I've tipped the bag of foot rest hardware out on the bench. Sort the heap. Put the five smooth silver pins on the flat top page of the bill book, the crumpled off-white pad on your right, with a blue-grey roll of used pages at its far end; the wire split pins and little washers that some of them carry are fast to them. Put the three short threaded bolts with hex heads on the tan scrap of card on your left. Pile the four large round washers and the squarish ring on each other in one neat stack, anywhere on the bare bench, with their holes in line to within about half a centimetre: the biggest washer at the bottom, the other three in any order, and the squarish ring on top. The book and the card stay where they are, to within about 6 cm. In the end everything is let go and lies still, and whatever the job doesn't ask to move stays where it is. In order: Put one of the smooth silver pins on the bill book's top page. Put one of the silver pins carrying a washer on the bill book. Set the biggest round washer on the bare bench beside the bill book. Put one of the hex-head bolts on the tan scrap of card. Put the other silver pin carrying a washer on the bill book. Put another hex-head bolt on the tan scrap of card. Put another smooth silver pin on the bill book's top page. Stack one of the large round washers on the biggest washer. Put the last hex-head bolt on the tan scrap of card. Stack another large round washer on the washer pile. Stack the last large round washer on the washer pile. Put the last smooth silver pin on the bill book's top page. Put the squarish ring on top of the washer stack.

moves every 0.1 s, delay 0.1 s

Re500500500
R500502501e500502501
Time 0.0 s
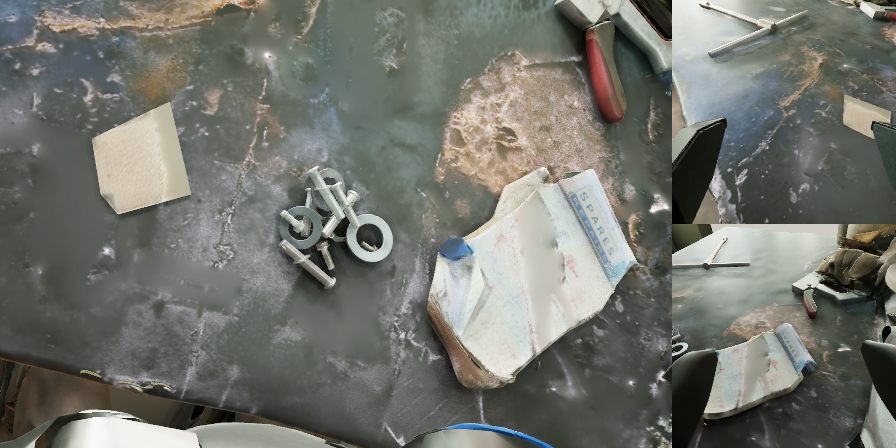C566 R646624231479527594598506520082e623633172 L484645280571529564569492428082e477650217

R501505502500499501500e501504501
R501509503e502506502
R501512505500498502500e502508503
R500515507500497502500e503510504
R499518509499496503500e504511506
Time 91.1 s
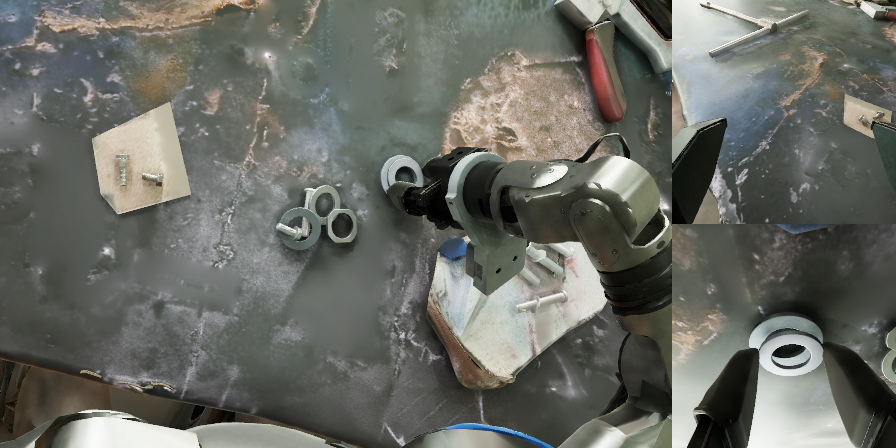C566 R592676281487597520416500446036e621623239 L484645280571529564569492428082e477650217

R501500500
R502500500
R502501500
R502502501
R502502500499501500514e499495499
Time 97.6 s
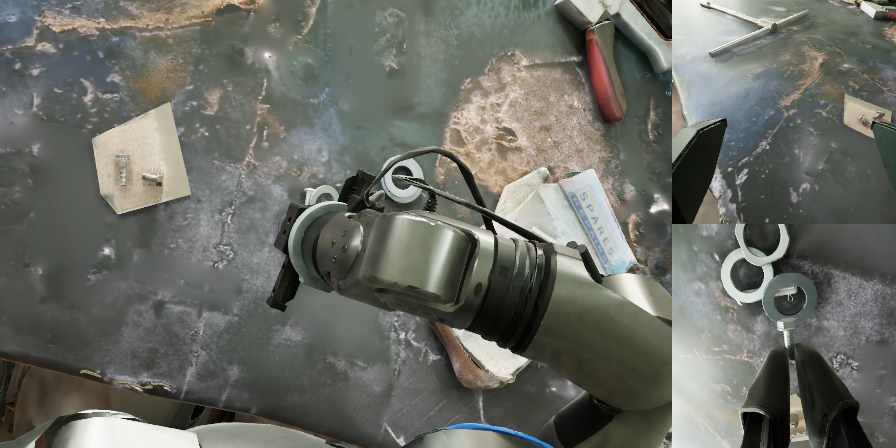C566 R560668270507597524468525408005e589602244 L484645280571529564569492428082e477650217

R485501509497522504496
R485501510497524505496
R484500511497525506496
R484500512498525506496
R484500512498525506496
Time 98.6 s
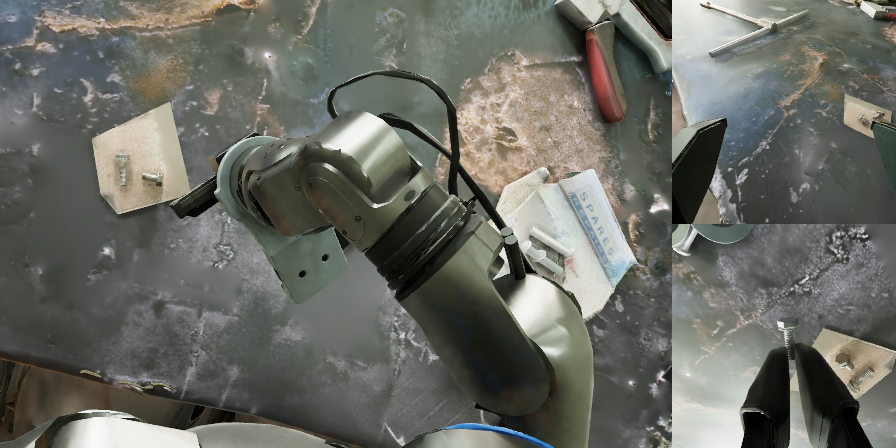C566 R547669278507599514416513447005e571607244 L484645280571529564569492428082e477650217

R485497514501525507496
R485498514501525507496
R484499514502525507496
R483500514503525506496
R484501514503524505496
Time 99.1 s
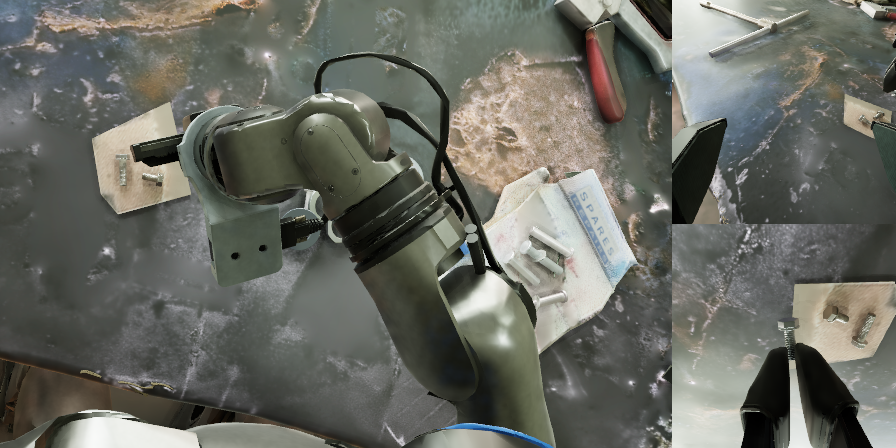C566 R541670282504599514403507479005e567614245 L484645280571529564569492428082e477650217

R486503512503522505496
R489502510503517505496
R494503508502514503496
R496506504501510502496
R497506504501508502496
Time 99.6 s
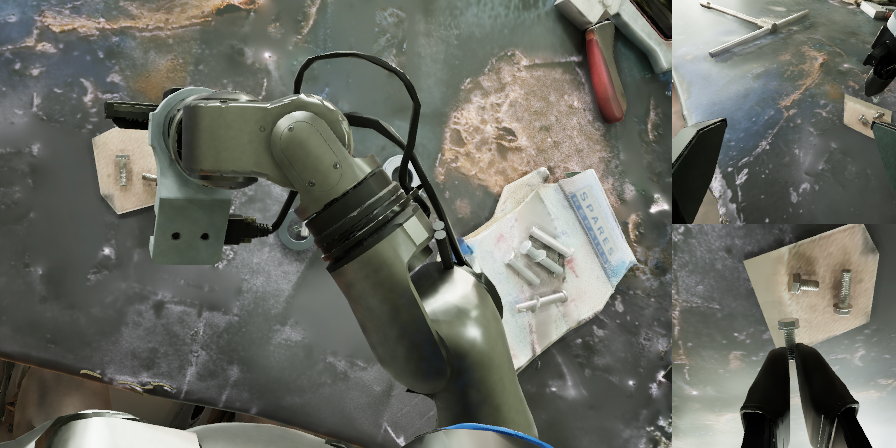C566 R537672284503599516400503502005e565618246 L484645280571529564569492428082e477650217

R499505503501507502496
R499505504502507502496
R499506503501507501496
R500505505502507501496e502503502
R500503504501505501496
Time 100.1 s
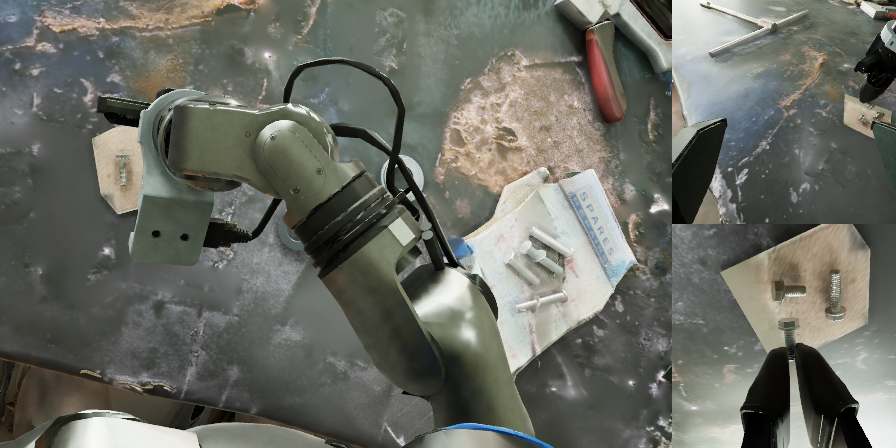C566 R535675284501599516400500510005e565619246 L484645280571529564569492428082e477650217

R502500504501503500496
R502499503
R502499503
R502500502
R502500502
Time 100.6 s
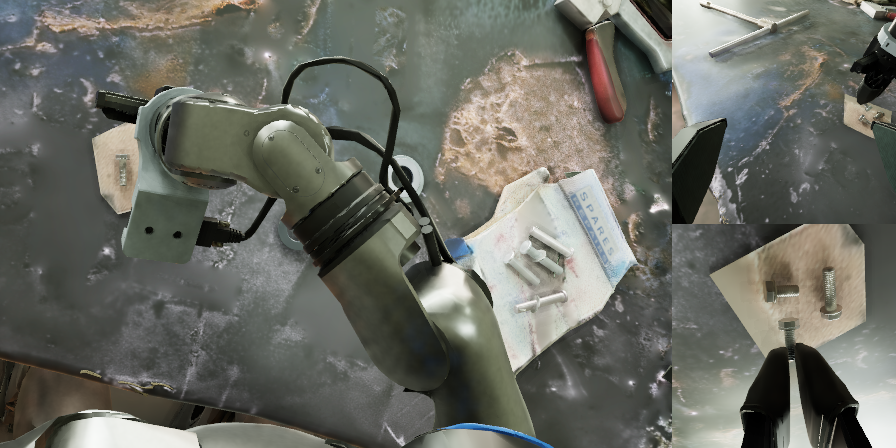C566 R535675285502599516401500512005e565620246 L484645280571529564569492428082e477650217

R502500502
R501499502
hold
hold
hold
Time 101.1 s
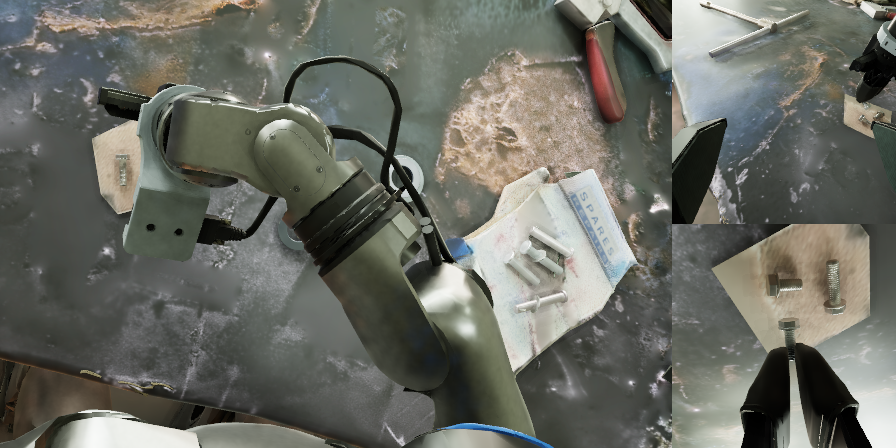C566 R536675285502598517401500513005e565620246 L484645280571529564569492428082e477650217

hold
R500500499500500500514
R500500500500500500510
R500500499500500500507
hold
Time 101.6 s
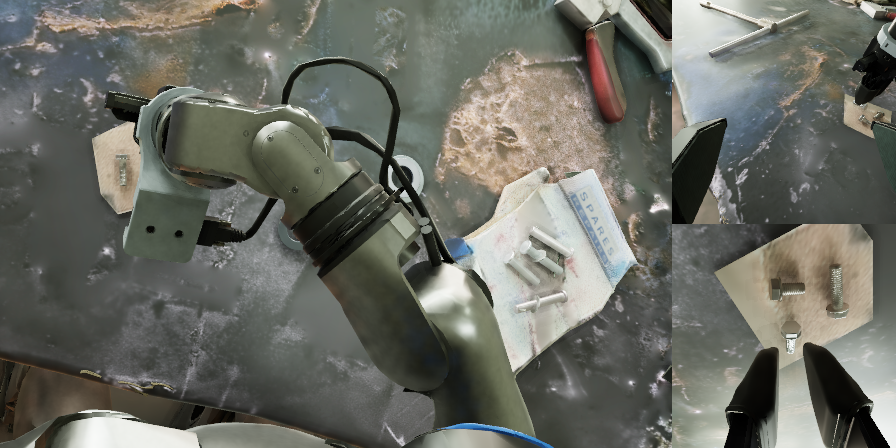C566 R536675285503598517401501513015e565619246 L484645280571529564569492428082e477650217

hold
hold
R506488497500503500500
R512476494500506500500
R522479484499512500532
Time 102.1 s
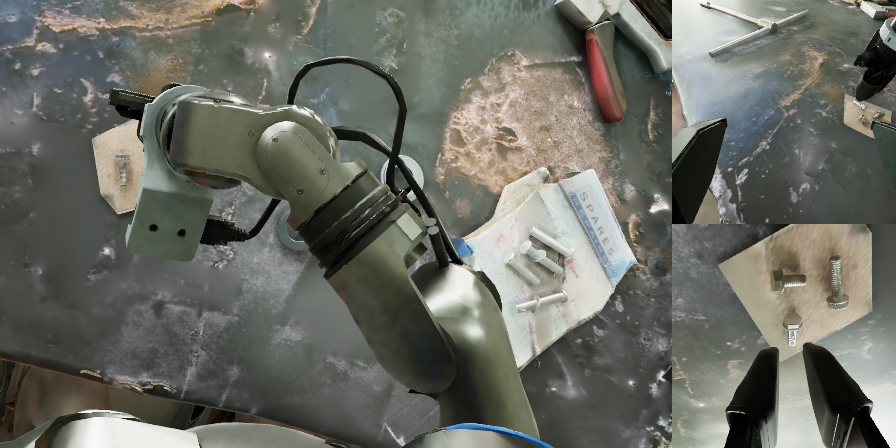C566 R538670286504598519401501516015e567615245 L484645280571529564569492428082e477650217

R527491476498515500532
R524501478497513499520
R527506478497513499500
R530505478498515500500
R527503482499513500500
